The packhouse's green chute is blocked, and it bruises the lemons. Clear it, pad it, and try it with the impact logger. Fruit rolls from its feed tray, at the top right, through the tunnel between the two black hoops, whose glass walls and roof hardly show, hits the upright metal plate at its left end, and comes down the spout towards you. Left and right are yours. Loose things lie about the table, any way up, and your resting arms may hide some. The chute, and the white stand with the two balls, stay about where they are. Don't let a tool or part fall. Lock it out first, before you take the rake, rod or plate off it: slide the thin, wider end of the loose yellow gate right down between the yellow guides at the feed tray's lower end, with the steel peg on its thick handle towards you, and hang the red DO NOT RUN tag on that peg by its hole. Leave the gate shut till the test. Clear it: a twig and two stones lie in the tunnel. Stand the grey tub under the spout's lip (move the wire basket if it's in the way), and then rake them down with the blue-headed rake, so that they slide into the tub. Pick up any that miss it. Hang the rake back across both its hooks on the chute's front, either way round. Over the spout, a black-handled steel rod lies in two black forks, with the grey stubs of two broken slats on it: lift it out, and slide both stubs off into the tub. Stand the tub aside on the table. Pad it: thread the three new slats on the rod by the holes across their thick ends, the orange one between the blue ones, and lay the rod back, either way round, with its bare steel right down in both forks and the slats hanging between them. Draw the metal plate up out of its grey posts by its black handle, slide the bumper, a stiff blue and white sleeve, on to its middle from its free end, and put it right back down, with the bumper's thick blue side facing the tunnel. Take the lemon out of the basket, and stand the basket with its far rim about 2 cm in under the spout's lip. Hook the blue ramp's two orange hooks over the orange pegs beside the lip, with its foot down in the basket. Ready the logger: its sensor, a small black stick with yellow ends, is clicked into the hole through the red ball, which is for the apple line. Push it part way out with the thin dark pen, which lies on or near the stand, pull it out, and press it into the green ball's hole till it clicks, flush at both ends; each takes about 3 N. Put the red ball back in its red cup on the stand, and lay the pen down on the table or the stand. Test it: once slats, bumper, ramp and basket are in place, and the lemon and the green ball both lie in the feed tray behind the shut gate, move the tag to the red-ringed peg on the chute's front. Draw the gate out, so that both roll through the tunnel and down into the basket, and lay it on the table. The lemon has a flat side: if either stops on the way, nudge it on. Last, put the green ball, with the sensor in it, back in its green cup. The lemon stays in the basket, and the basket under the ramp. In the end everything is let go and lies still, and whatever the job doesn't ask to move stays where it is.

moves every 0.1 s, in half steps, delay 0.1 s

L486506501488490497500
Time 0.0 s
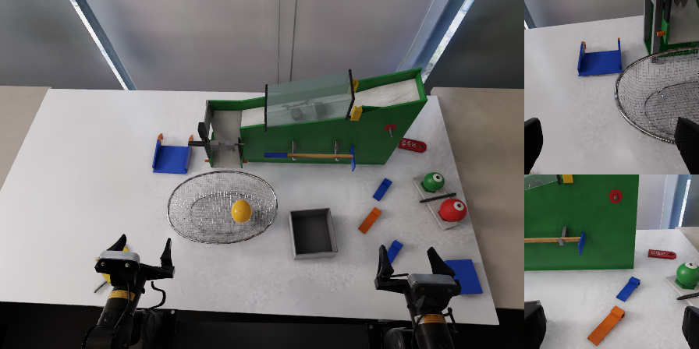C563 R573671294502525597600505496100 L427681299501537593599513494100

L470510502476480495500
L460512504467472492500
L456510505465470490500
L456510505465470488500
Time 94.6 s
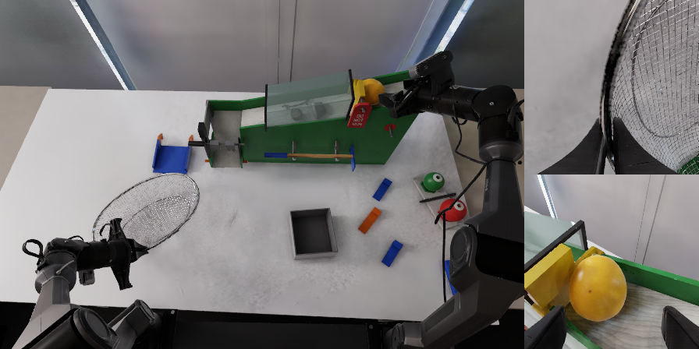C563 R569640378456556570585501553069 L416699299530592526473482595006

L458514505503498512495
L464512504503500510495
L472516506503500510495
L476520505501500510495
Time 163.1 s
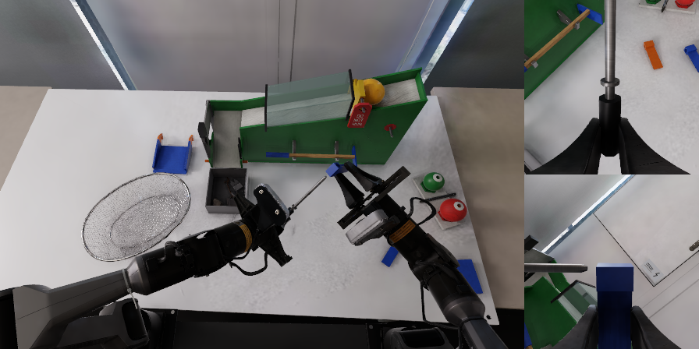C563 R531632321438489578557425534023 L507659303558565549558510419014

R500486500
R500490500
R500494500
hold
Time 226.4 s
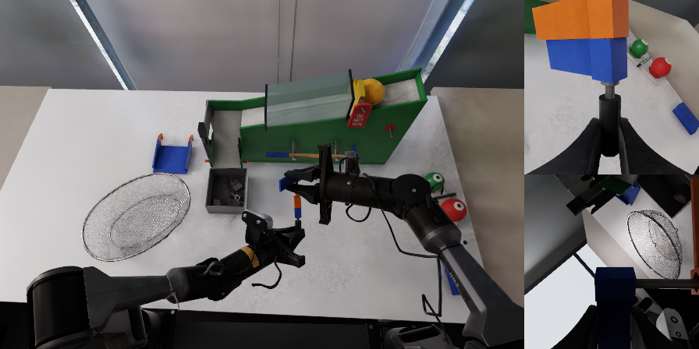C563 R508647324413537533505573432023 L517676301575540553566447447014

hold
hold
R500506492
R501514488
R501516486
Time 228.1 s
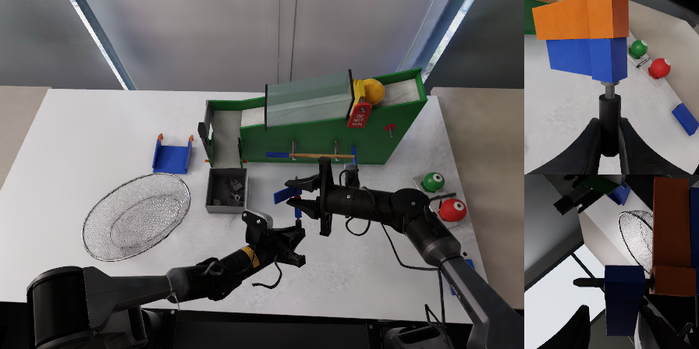C563 R508652319413537532506573432036 L517676301575539553566447447014

hold
hold
hold
hold
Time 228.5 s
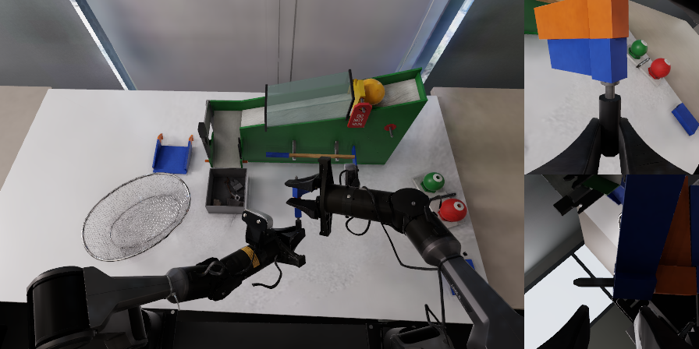C563 R508652319413537532505572431036 L517676301575539553566447447014

hold
hold
hold
hold
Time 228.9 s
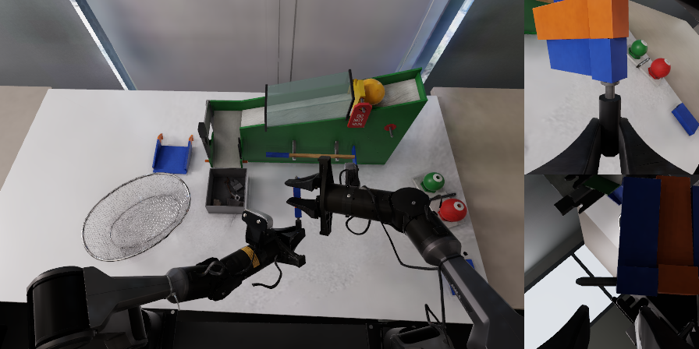C563 R508652320413537532505573431036 L517676301575539553566447447014

hold
hold
hold
hold
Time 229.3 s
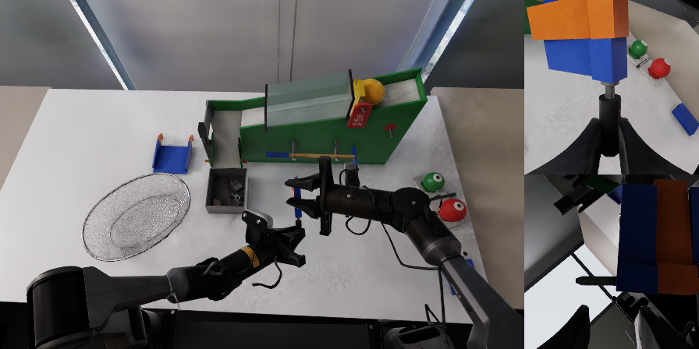C563 R508652319413537532506573431036 L517676301575539553566447447014

R520494493
R541488488
R557480481
R563476474
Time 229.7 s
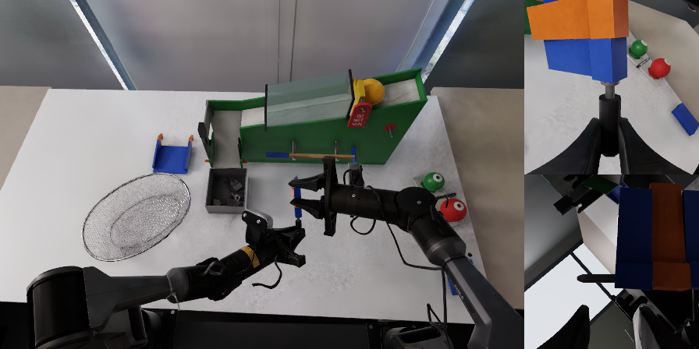C563 R513650319413537531506572431036 L517676301575539553566447447014

R541484480
R521494485
R508500492 L493500518511504511490
R506502496 L488496539521508523490
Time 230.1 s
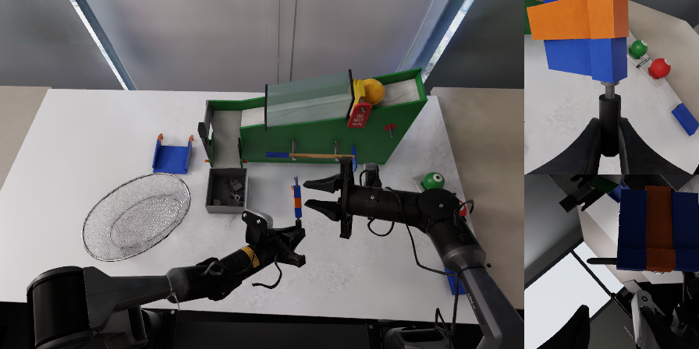C563 R517648316412537531506572431036 L517676302575539554566448446014

R506502496 L481496551530512532490
R506502496 L479498551532514538490
R504502496 L475500550532516540490
L471500550532516540490
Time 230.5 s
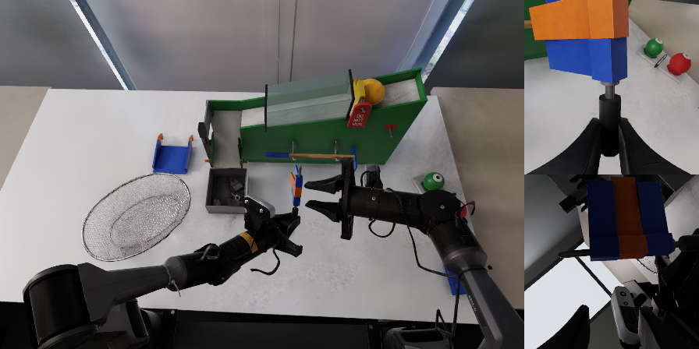C563 R518648316413537531506572431036 L514675311570544556570470435014

L467500550530514540490
L465500550530514540490
L459498553529514542490
L455498553529514542490
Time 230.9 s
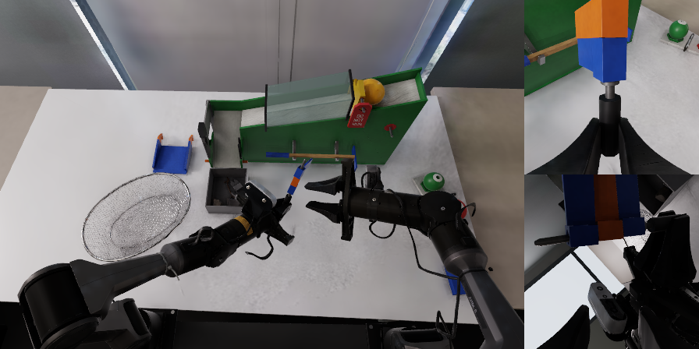C563 R518648316413537531506572431036 L508676320564549559569497427014

L449498553527512544490
L447498551525512545490
L441498550523512545490
L437498550521510543490
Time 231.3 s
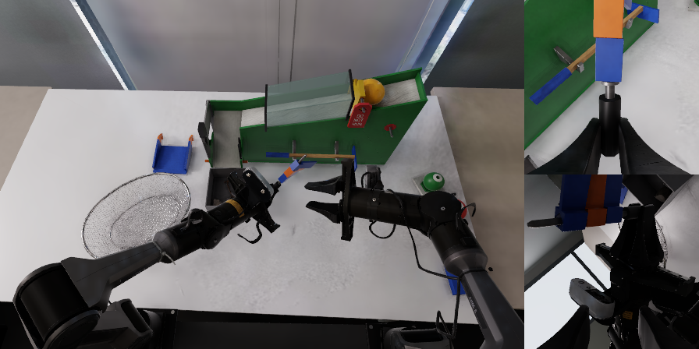C563 R518648316413537531506572431036 L498676331555555563559528424014

L433498548519508545490
L431498548519508547490
L427496546517508547490
L423496545517506547490
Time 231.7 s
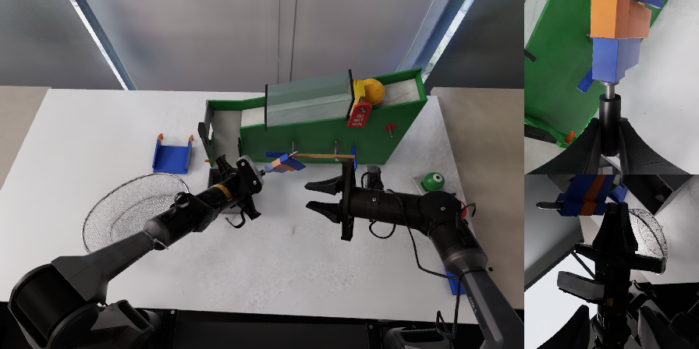C563 R518648316413537531506572431036 L488676338546560566546547425014

L444496529510502533490
L442496528508502532490
L432494530508500534490
L441494526506502528490
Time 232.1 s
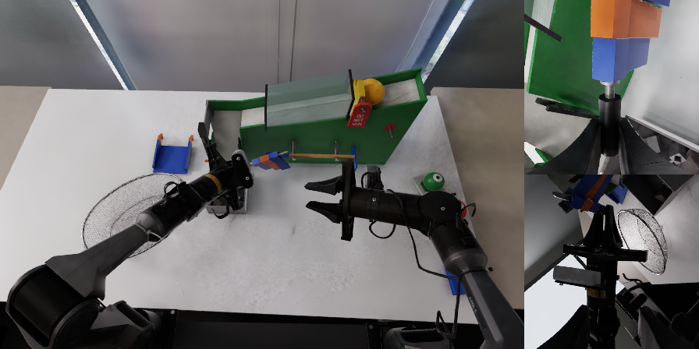C563 R518648316413537531506572431036 L476675345534564569531562428014

L435494524504500530490
L427492524504502536490
L437494520504500530490
L431492518504500532490
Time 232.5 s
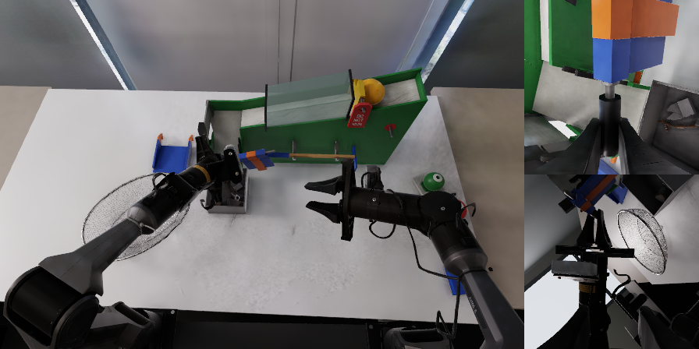C563 R518648316413537531506572431036 L467674349525566570520568429014

L431492518502500532490
L431490518502500532490
L452494509499500522490
L460496504499500518490
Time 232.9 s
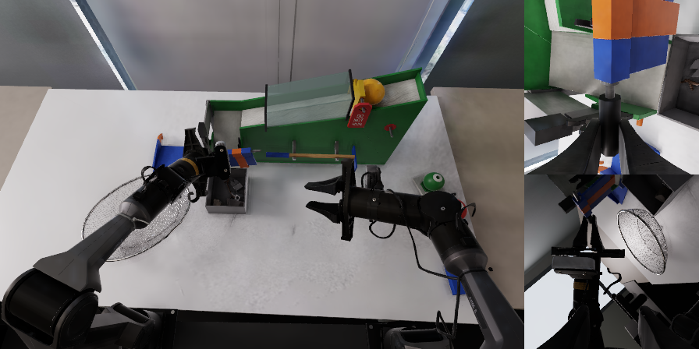C563 R518648316413537531506572431036 L458673352516568572507572430014

L462496504499498516490
L462494504499498516490
L464494504499498514490
L470496502499498512490
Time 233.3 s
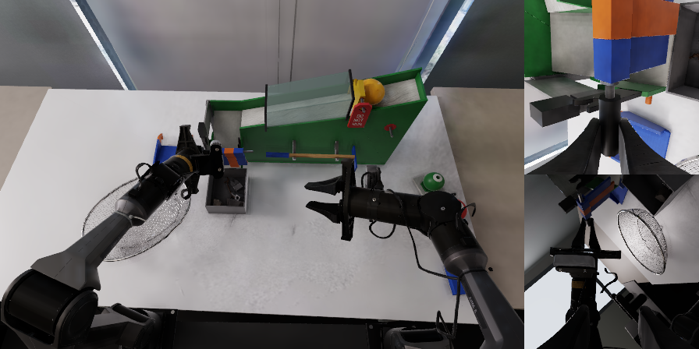C563 R518648316413537531506572431036 L453672353511569572501572431014

L474496502499498510490
L474496502498496508490
L474496502498496508490
L476498499498496508490
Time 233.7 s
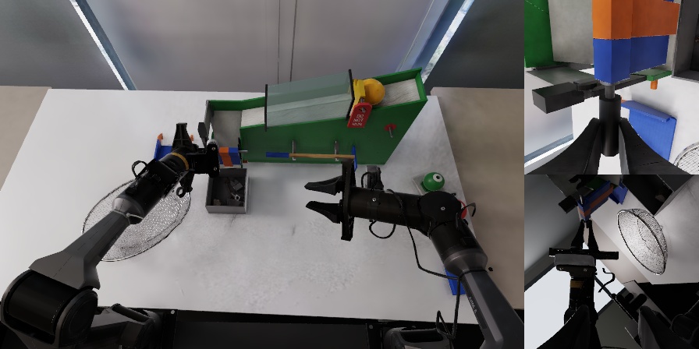C563 R518648316413537531506572431036 L449672354507569572497572431014

L482498499498498506490
L486500497
L490500497
L494500496
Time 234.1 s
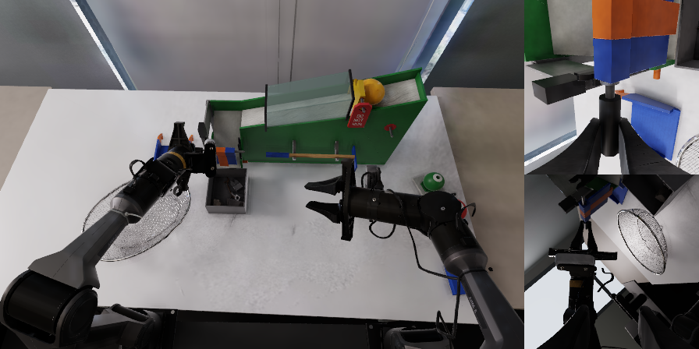C563 R518648316413537531506572431036 L448671355506569572495572431014

L494500496
L496500496
L496500496
L496498496
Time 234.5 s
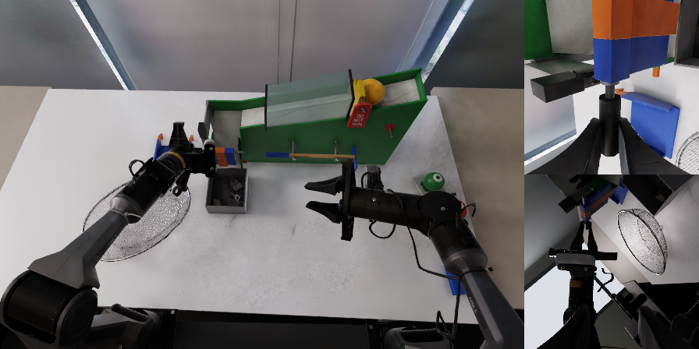C563 R518648316413537531506572431036 L447672354505570572495572431014

L498498498
hold
hold
hold
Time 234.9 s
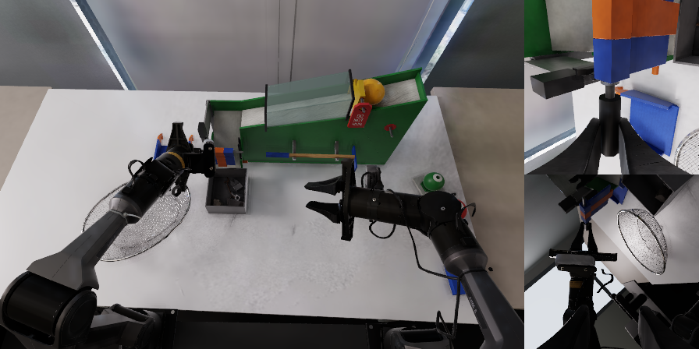C563 R518648316413537531506572431036 L447671354505570572495572430014

L501500512
L501498524500498498490
L502500536
L502508540
L500512530
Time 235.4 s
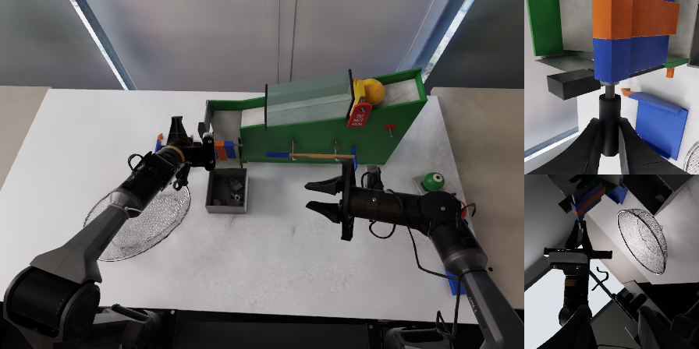C563 R518648316413537531506572431036 L448670359505569573498573431014

L499518522
L501524516
L503526512
L502526508
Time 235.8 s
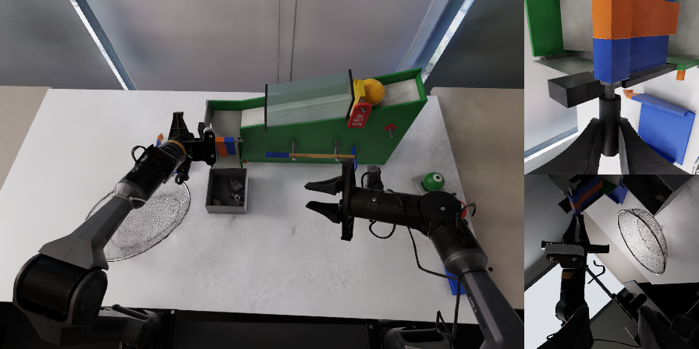C563 R518648316413537531506572431036 L447672362505570571498572430014

L502522506
L502526504
L500532500
L500534500
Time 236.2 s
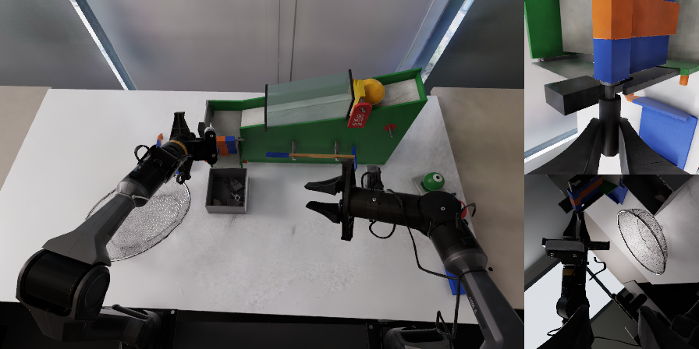C563 R518648316413537531506572431036 L448673363505569572499572431014

L500528498
L500522498
L502518498
L502518498
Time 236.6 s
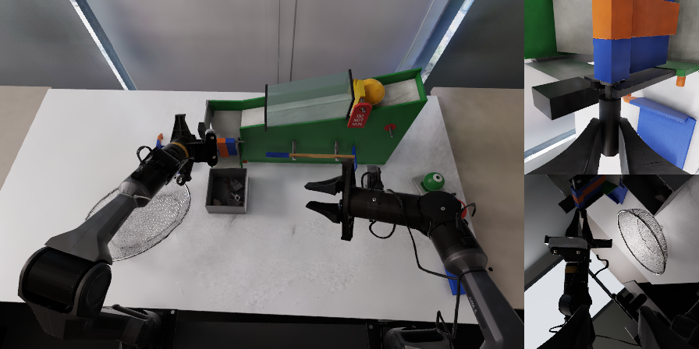C563 R518648316413537531506572431036 L447675363505569572499572431014

L502518498
L502518498
L500516498
L500514498
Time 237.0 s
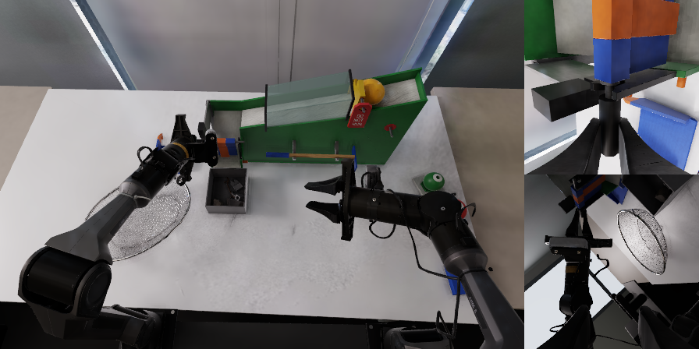C563 R518648316413537531506572431036 L448675363506568573498573432014

L498512496
L498512496
L498506498
hold
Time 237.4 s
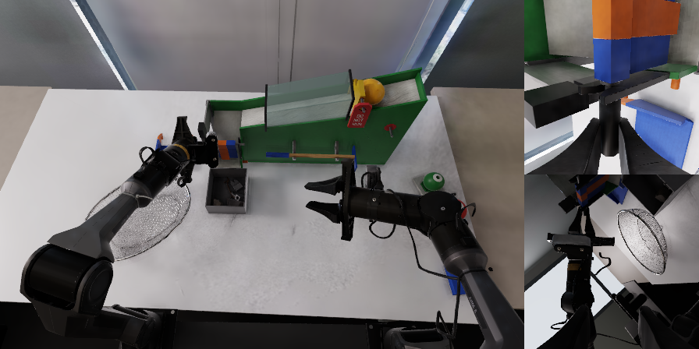C563 R518648316413537531506572431036 L448677363505570572497572431014

hold
L500498498500500500516
L500498498500500500516
L500498498500500500512
hold
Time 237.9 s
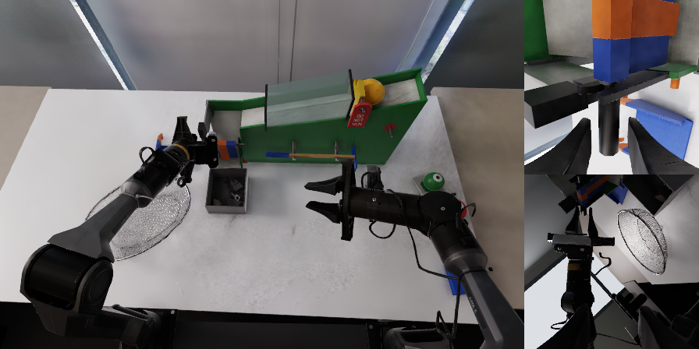C563 R518648316413537531506572431036 L448677363505570572497572430029

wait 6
L500474474
L501450448
L510466433486502495494
L524496430469504492494
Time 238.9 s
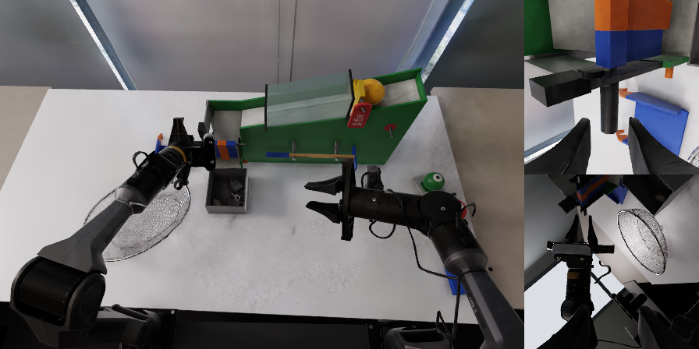C563 R518648316413537531506572431036 L447671357505570571498571430027

L532532434457506489500
L539544442453506487500
L539544450455506485500
L537548454455506485500
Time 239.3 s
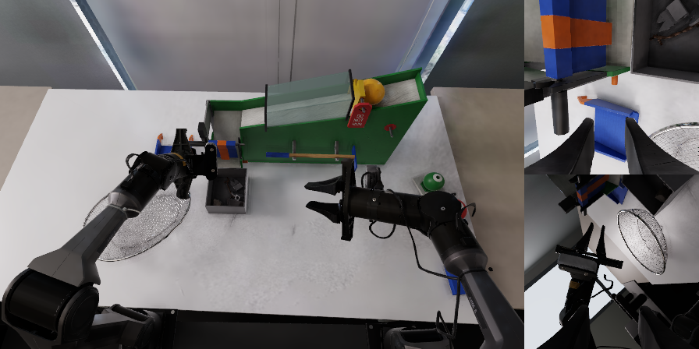C563 R518648316413537531506572431036 L452678344512587549499549413024

L537550454453506487500
L537550454453506487500
L533546456457504487500
L530540462463504488500
